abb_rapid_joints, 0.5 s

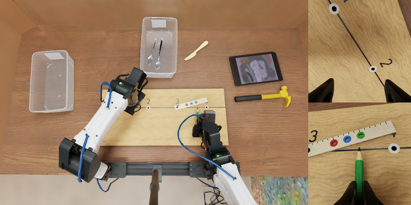R joints 16 46 9 -9 5 15, 237 -202 60, 68 10 -73, 2 -99 -11, 10. L joints -25 102 83 -69 0 -85, 301 105 129, 0 -1 -100, 85 -52 0, 58. Camera 145 0 919, 20 2 -98, 0 -100 -2
T_ROB_R: MoveAbsJ [16.0,46.3,9.4,-9.3,4.7,15.0], vmax, fine, tool0;
T_ROB_R: g_MoveTo 9.8;
T_ROB_L: MoveAbsJ [-25.4,102.0,83.3,-69.4,0.0,-84.8], vmax, fine, tool0;
T_ROB_L: g_MoveTo 58.0;

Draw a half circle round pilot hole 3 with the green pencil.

T_ROB_R: MoveAbsJ [16.9,51.3,5.8,-3.2,9.2,11.6], vmax, fine, tool0;
T_ROB_R: g_MoveTo 20.2;
T_ROB_L: g_MoveTo 58.4;
